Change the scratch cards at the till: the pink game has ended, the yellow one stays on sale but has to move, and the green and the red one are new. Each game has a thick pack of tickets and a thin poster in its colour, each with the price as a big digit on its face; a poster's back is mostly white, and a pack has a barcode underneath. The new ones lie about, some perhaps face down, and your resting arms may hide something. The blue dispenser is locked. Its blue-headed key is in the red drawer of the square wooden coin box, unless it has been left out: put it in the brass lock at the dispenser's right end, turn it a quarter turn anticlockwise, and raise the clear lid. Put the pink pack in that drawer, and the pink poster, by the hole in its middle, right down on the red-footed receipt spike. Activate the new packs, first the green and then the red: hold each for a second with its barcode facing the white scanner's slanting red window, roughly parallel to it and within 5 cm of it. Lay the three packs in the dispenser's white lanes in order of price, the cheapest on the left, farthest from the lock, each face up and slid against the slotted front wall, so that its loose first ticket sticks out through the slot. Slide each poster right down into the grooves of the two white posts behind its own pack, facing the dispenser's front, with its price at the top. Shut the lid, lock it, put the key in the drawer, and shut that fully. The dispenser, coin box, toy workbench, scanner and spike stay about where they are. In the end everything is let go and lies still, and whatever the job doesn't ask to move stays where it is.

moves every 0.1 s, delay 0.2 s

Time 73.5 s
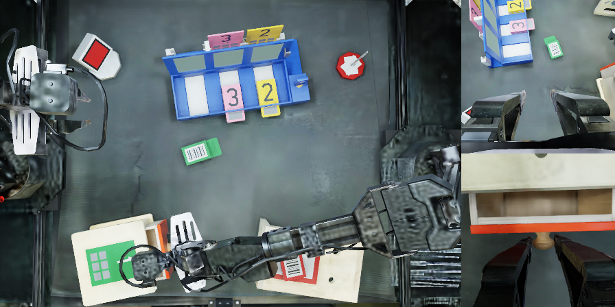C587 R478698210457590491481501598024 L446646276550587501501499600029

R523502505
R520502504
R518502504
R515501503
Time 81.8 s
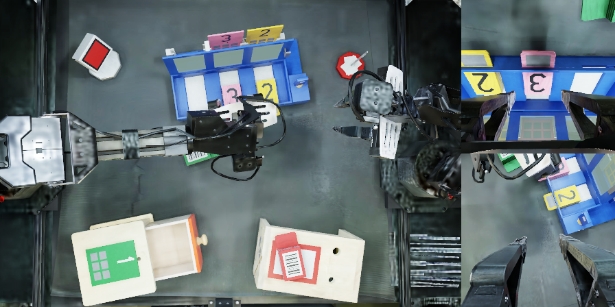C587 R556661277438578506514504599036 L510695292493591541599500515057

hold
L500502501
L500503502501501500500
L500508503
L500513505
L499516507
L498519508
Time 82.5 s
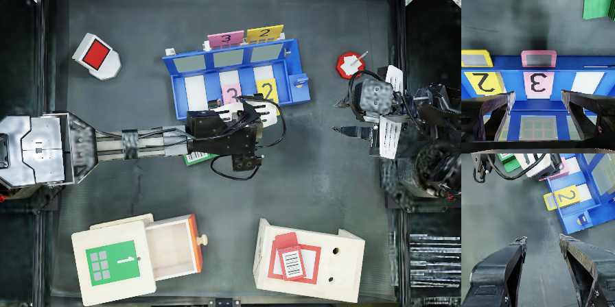C587 R556661277438578506514503599036 L510695292495591542599499513057

L497519508
L496520508
L495519508
L495520508
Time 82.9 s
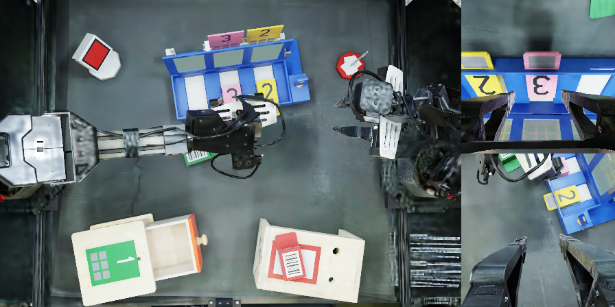C587 R556661277438578506514503599036 L511698294496591542599498512057

L495518507
L495518506
L495517507
L496515505
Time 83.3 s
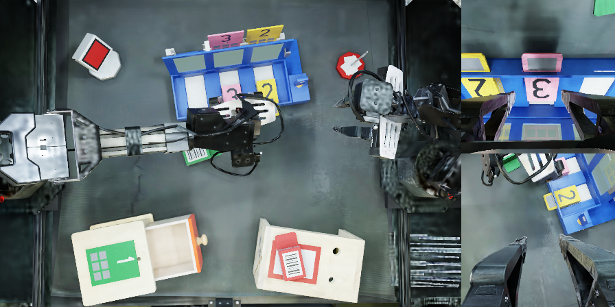C587 R556661277438578506514503599036 L510700295496591542599498512057

L496514504
L496512505
L496511504
L496511504500499502476
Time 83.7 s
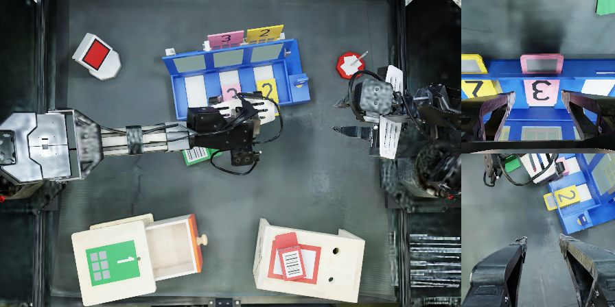C587 R556661277438578506514503599036 L510701295496591542599499512057

L497508503500499502476
L498506502500499501486
L500505501500499500490
L499505501500500501490
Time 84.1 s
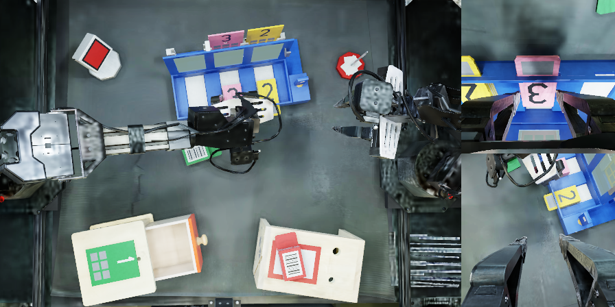C587 R556661277438578506514503599036 L509703296495590542599500513043

L499505501500500501490
L499505501
L499505501
L499505501
L499505501
L499505501
L499505501
L499505501
L499505501
L499505503
L498504506
L497504512
L496504516
L496504518
L495504520
L495504523
L494503524
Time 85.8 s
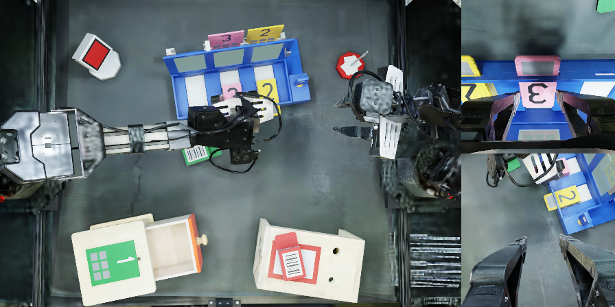C587 R556661277438578506514503599036 L509703297495590542599500512043

L494503524
L495503518
L496503512
L496503509
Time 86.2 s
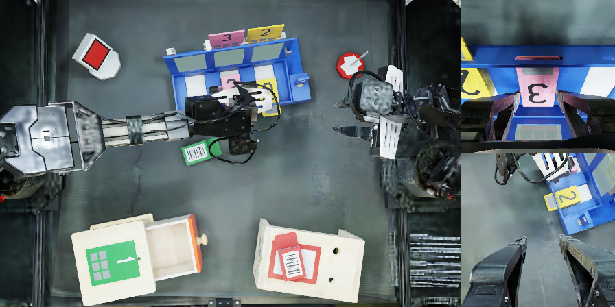C587 R556661277438578506514503599036 L508703303495590543599499513044

L496503508
L496503506
L497503506
L496503506
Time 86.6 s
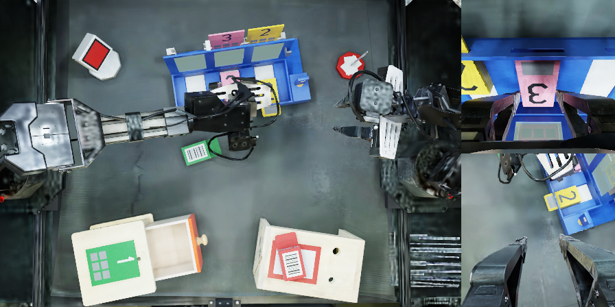C587 R556661277438578506514503599036 L508703304495590543599499513044

L496503505
L497503505
L497503505
L496503505
L497503504
L497503504
L496503504
L497503503
L497499503
L497495503
L497484504
L498473503
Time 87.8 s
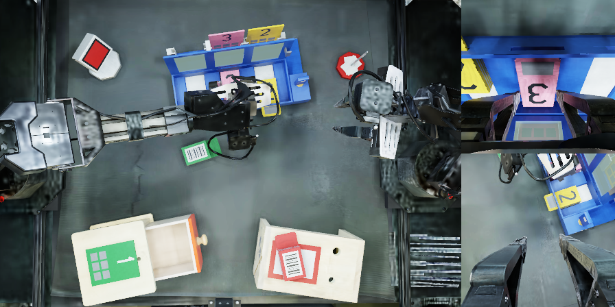C587 R556661277438578506514503599036 L508703304495590542599500513044

L497464497499502500490
L497458491498504500490
R498503502501499499520 L498457479497509499490
R495504504502498497520 L496461468496513500490
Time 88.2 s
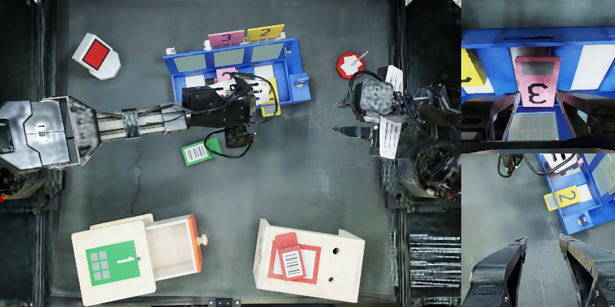C587 R556661277438578506514503599040 L505696304492591541599504511044

R495505504502497497512 L497471469497512500490
R490509506503495494500 L496476463496514501490
R486513509504493490500 L493476460495516502490
R486513508504493490500 L493478464496515501490
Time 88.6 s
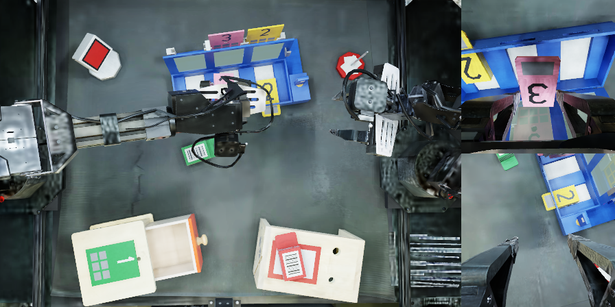C587 R554664279442581506511500599056 L503688295495593537600507496044

R485514509504492489500 L493477462495515501490
R483516511505492488500 L492479459494517502490
R485514509505492489500 L493480463495515502490
R485514509505492488500 L492481461495515502490
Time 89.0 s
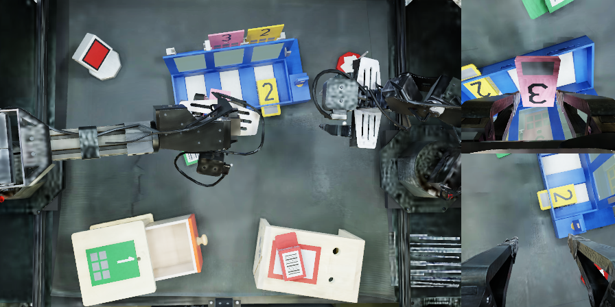C587 R549668283452587506503495600056 L501684286498594533598509480044

R483516511505491487500 L490482459495516502490
R485514510504493489500 L491483464496515501490
R485514510505492489500 L491484462495515502490
R483515511506491487500 L489484459494517503490
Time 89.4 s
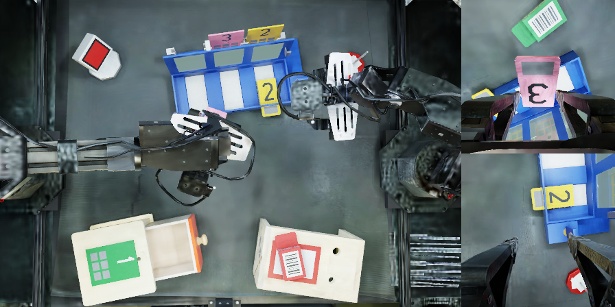C587 R543675287466594507491489599056 L498679273500596527592511462044

R485512509505493489500 L491486464495514502490
R485512510505492489500 L490487462495515502490
R484514512505492487500 L489487459494517503490
R486512509505492489500 L490489464495515503490
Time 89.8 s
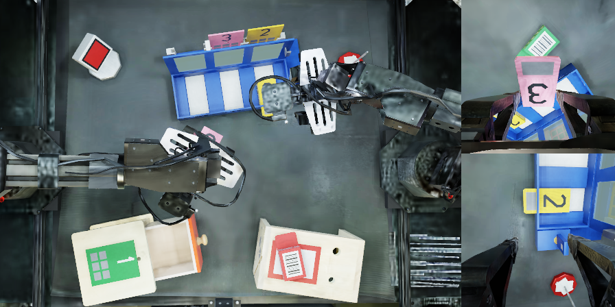C587 R539680291477597510481486597056 L495676264500597522585512448044

R486511509505492490500 L489490462495515503490
R485511510506492489500 L488490458494517503490
R488509508505493491500 L489490464495514502490
R490505505504494493500 L488491461495515502490
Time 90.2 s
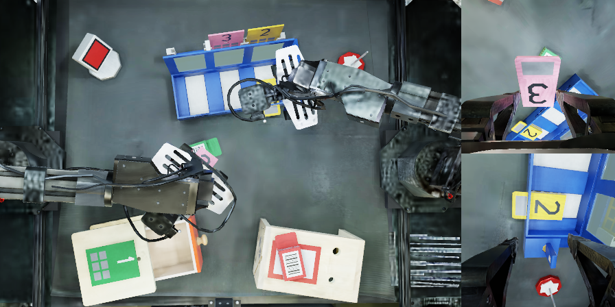C587 R533686295492599514470484594056 L492674251499599516572511432044

R492503504503495495500 L487492459494517503490
R494501503502496496500 L489493465495515503490
R497498500502481496500 L488493462494515503490
R499496499502465494500 L486493459494517504490
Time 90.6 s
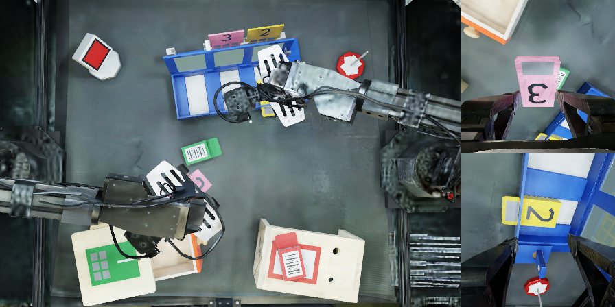C587 R531688297497599516465484592056 L489672241498599511561510421044

R499496499502469495500 L489493465495515503490
R499496498502467495500 L488494461494516503490
R499496498502461494500 L488493459493517502490
R500496498502468495500 L491493464494514501490
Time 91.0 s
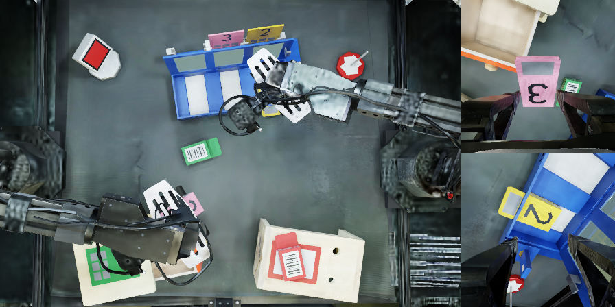C587 R531688297498599516432487572056 L485673230494600506546508412044

R501495498502466495500 L490494461494515502490
R501496497502463494500 L490496461494515502490
R501496497501468495500 L491498466495514502490
R502496497501467494500 L492505471496512502490
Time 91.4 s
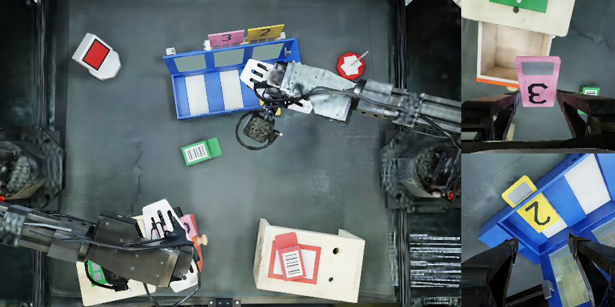C587 R530688297498599516406492534056 L482672219492600501531503405044

R502496497502465494500 L494508476497509502490
R503496497502468494500 L495509479497507502490
R502500498501481497500 L495510485498505502490
R502504498501492499500 L496509489499504501490
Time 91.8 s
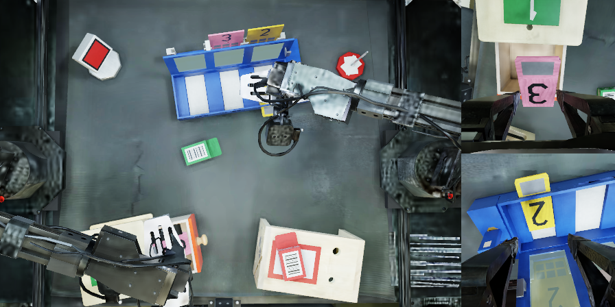C587 R530688297498599516400499491056 L481674212490600498521500402044

R503506499 L496509492499503501490
R504505499 L495506493499503501490
R505505499 L495504493
R505506498 L496502493
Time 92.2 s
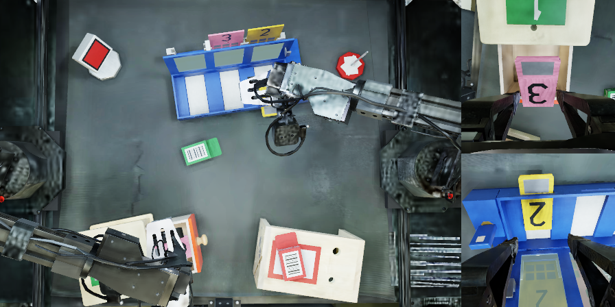C587 R529690298497599516401499487056 L481676212491600498520500402044

R505507499 L496501493
R505507499 L496501493
R505506499 L496501493
R505503499 L497501495
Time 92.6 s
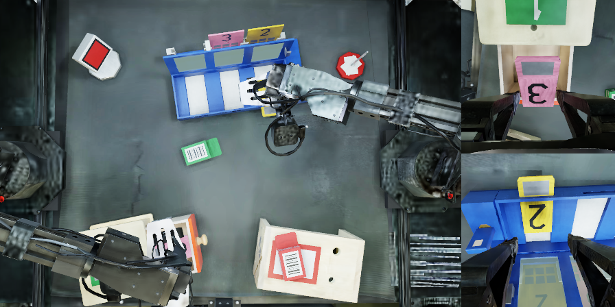C587 R529692298497599516401499487056 L480677211490600498519499402044

R505501499 L497501497
R505500499 L499500499
R505500499
R505500499
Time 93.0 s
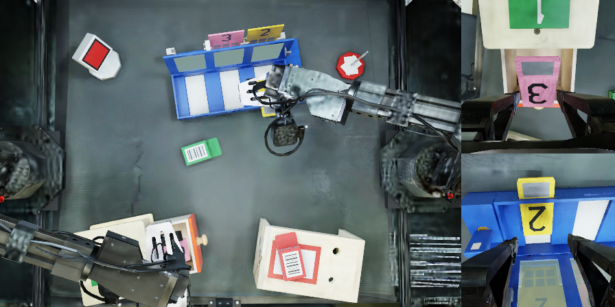C587 R529693298497599516401499487056 L480677210490599497518499402044

R504499499
R501498499
R501497500
R501498499
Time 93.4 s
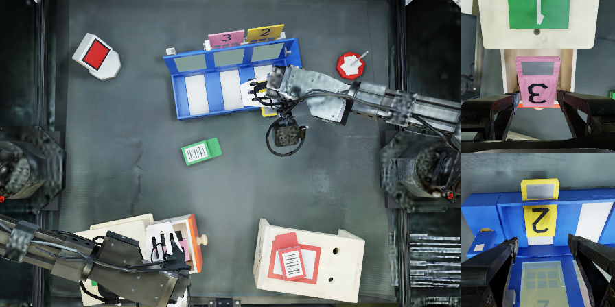C587 R530693298498599517401500486056 L480677210490599497518499402044

hold
hold
hold
hold
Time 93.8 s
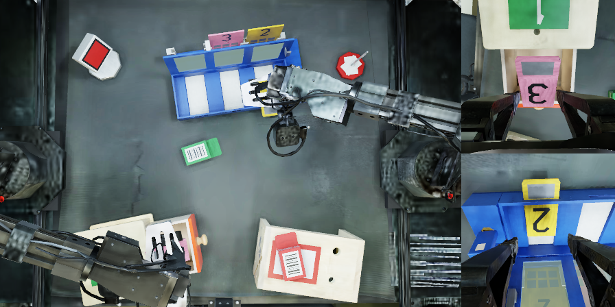C587 R531693297498599517401500486056 L480677210489599497518499402044

hold
L500502500
L500504500
L500509500
L500512500
L500516500501499501490
L500518499
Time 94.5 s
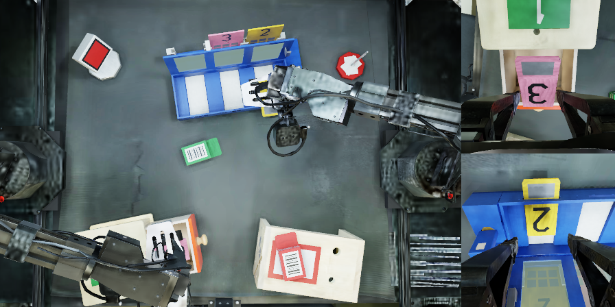C587 R531693298497599517401500486056 L480679210489599498518499402044

L500520500
L500521500
L500521500
L500520500
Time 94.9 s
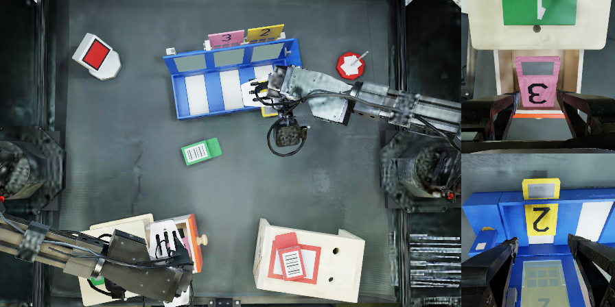C587 R531693298497599517401500486056 L480687210488599498518500402044

L501515500
L501512500
L500510500
L500510500
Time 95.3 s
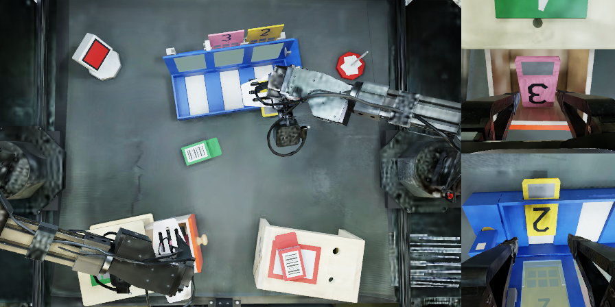C587 R531693297498599517401500486056 L480692210488599498519500402044

L500509500
L500507500
L500507500
L500507500
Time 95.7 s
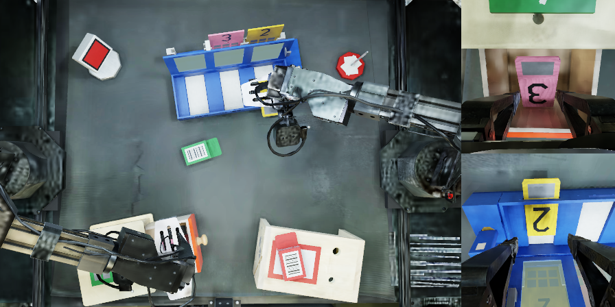C587 R531693297498599517401500486056 L480695210488599498519500402044

L500505500
L500503500
L500500500
hold
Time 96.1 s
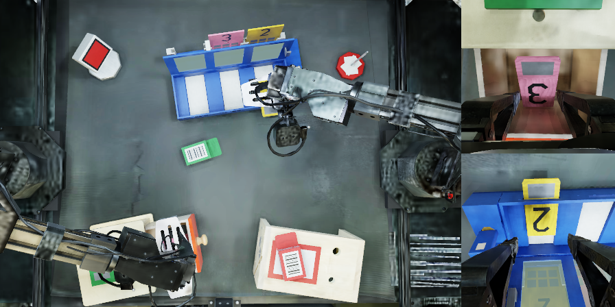C587 R531693297498599517401500486056 L480696210488599498519500402044

L500500500500500499514
L500500500500500499507
hold
hold
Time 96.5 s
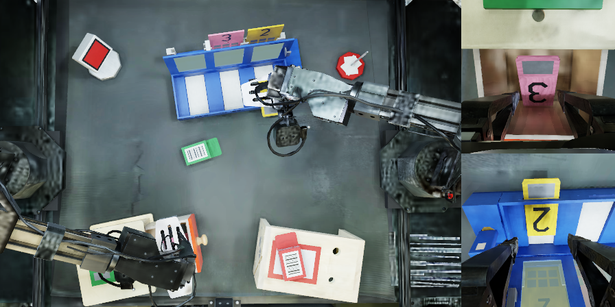C587 R531693297498599517401500486056 L480697210489599498519500402052

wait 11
R499501501
R500504501
R500508500
R499513500500501500500
R500518501
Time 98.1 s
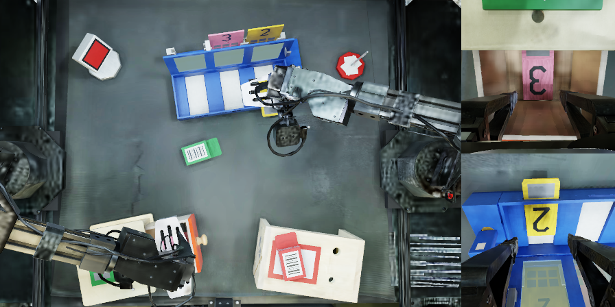C587 R530693298497598517401499486056 L480697210489599498518500402050

R501521501
R501520502
R501518502
R501515502
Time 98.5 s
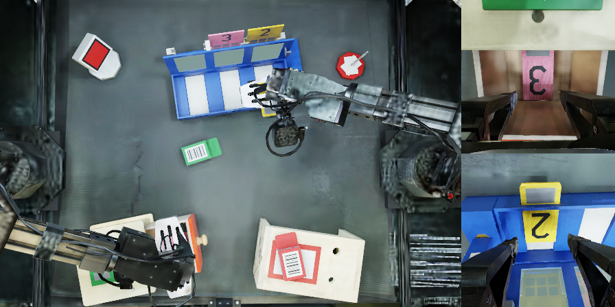C587 R530699298497598517401499485056 L480697210489599498518500402050

R502513503
R502512503
R503512503
R502511503
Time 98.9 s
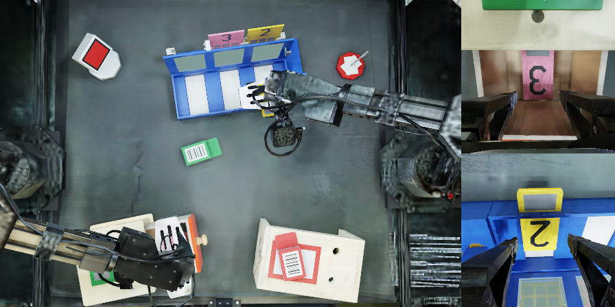C587 R530701298497598517401499485056 L480697210489599498518500402050

R502510503
R503510503
R503508502
R503506502
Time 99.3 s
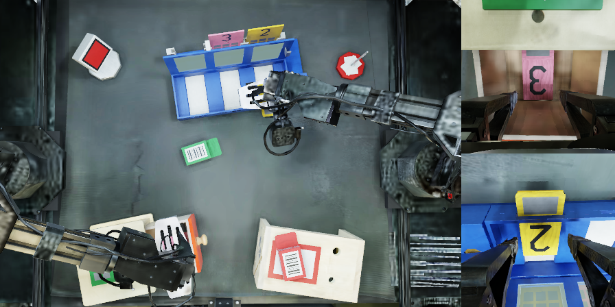C587 R529704299497598517401499485056 L480697210489599498518500402050

R503505501
R503505501
R502504501500502499475
R502504501500502499475
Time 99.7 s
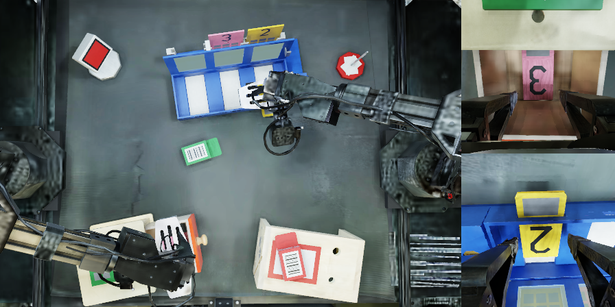C587 R530704299497598517401499485056 L480697210489599498518500402050

R502503501500501499486
R500503501500501500489
R501503501500501499489
R500502501500500500489
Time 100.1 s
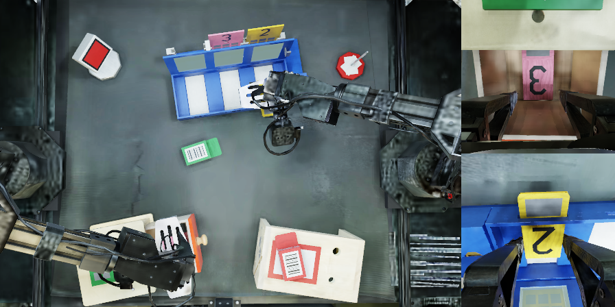C587 R530704299497598517401500486043 L480697210489599498518500402050

R501503500
R500502500
R501502500
R501502500
R501502500
R501502500
R501503500
R501503500
R500502503
R500502506
R500502512
R500502516
R499501517
R499501516
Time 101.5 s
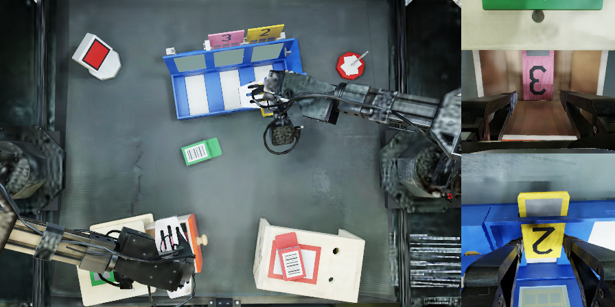C587 R530705300497599517401500486043 L480697210489599498518500402050

R500501515
R500501515
R500501515
R500502512
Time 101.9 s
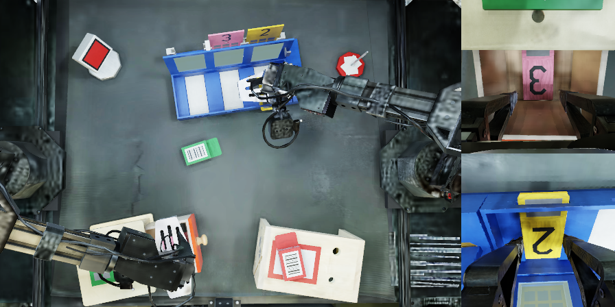C587 R529705303497599517401500486043 L480697210489599498518500402050

R500501512
R500501513
R500501512
R501501509
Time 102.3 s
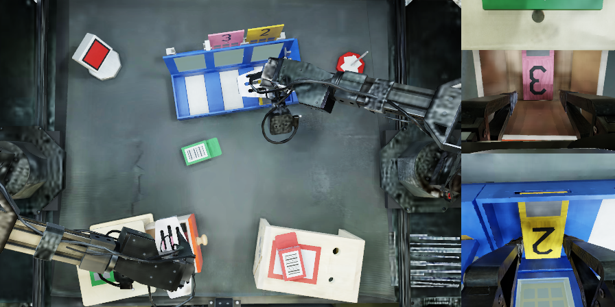C587 R529705306497599517401500486043 L480697210489599498518500402050

R501501507
R501501506
R501501506
R501501506
R501501506
R501501506
R501501506
R501501509
R501501511
R501501511
R501501509
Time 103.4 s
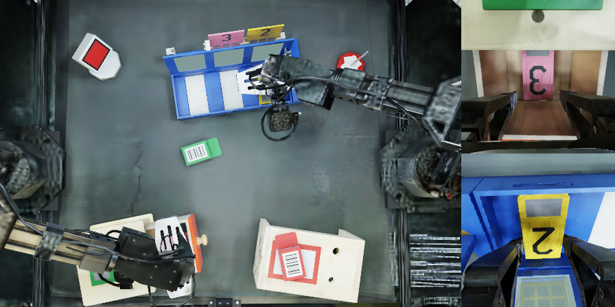C587 R529705307497599517401499486043 L480697210489599498518500402050

R500501507
R501501506
R501501507
R501501506
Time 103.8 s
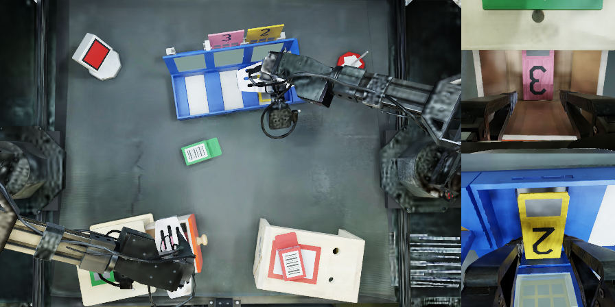C587 R529705307497599517401500486043 L480697210489599498518500402050

R501501506
R501501506
R501501506
R501501506
R501501506
R501499505 L500496501
R501497504 L500490500
R501489503 L500479500
R501481502 L502468499
R498471499 L502460503
R494462497 L502459507
R482461490 L500464518499499498513
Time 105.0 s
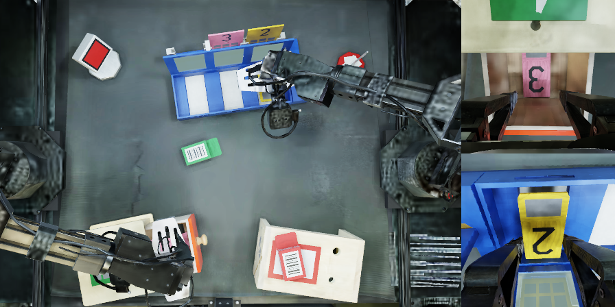C587 R530702307499599516401501487043 L479689210488599499518501402050

R471463483 L499470529500497497513
R471472481 L500478529500497497508
R468481485500498502490 L497488533500497498500
R465490492 L494493537500497498500
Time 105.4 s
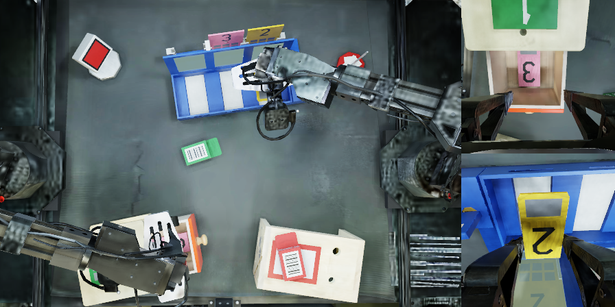C587 R524692304499599517401501487043 L478678217491600498520500402063

R464494494 L495494541501497498500
R469500497499499502490 L495498544501496498500
R473506498 L494502544501497498500
R478509502 L494504542500497497500
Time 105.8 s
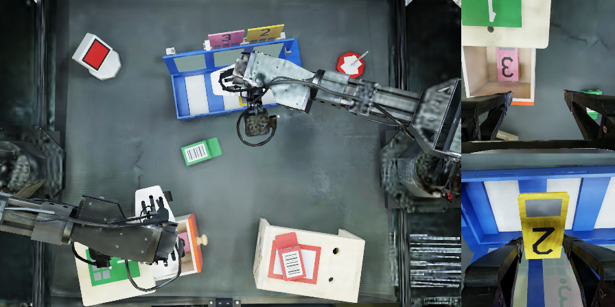C587 R514691302499599516401501487043 L476676229493600498522500403063

R485508502 L494508542501496497500
R489505500 L493512542501496498500
R493502499 L493513540501497498500
R494499499 L495510527
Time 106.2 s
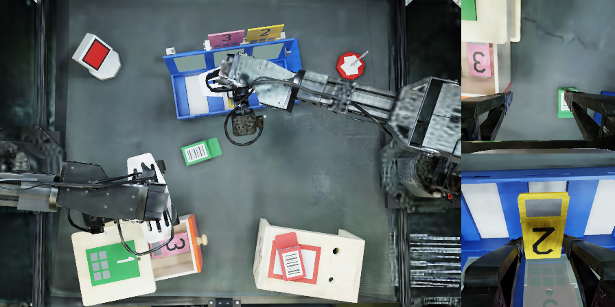C587 R510697303499599515401501486043 L473678245497600499526500403063

R494496499 L496510522
R495496498 L496511520500499500500
R495495498 L496512522500498500500
R495494498 L497510520
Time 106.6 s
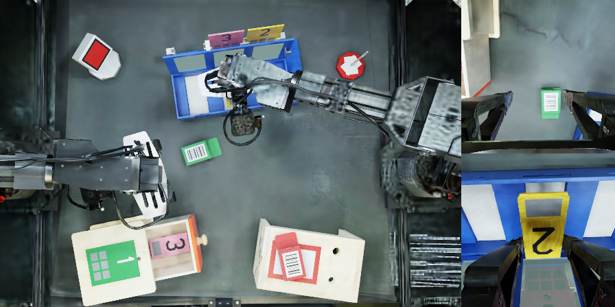C587 R510697303499599515401501486043 L472681251499600499527499404063

R495494498 L497509516500498500500
R496494498 L498507513
R496496499 L498506510
R498497500 L498506509
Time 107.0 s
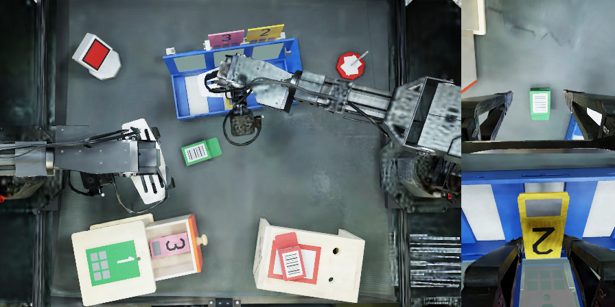C587 R509697302498599515401500486043 L472683257500600499529499404063

R499497500 L498506509501499500500
R499497500 L498506509
R499497500 L498506509
R500498500 L497506509
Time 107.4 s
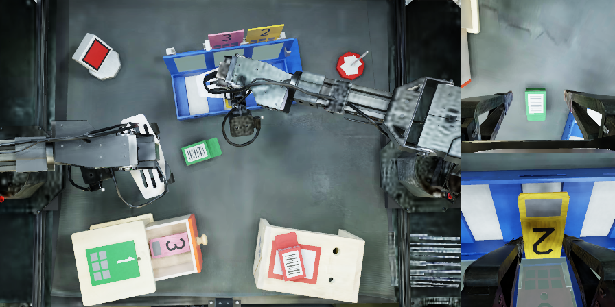C587 R509697302498599516401500486043 L471685259501600499529499404063

R500498500 L498505507
R500498500 L498504504
L499503503
L498503503
